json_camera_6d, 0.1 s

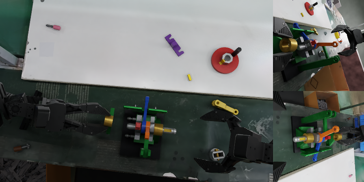R 166 134 768, -69 0 72, 19 -96 18, 108. L -95 88 810, 93 14 35, -20 97 13, 35. Camera 893, 0 -19 -98
{"right": {"position": [0.166, 0.134, 0.768], "rotation": [-0.697, -0.267, -0.666, 0.193, -0.964, 0.185], "gripper": 0.108}, "left": {"position": [-0.095, 0.088, 0.810], "rotation": [0.317, 0.191, -0.929, -0.198, 0.971, 0.132], "gripper": 0.035}}

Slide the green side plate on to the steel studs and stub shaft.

{"right": {"position": [0.166, 0.134, 0.768], "rotation": [-0.697, -0.267, -0.666, 0.193, -0.964, 0.184], "gripper": 0.108}, "left": {"position": [-0.089, 0.095, 0.817], "rotation": [0.283, 0.149, -0.948, -0.156, 0.982, 0.108], "gripper": 0.000}}
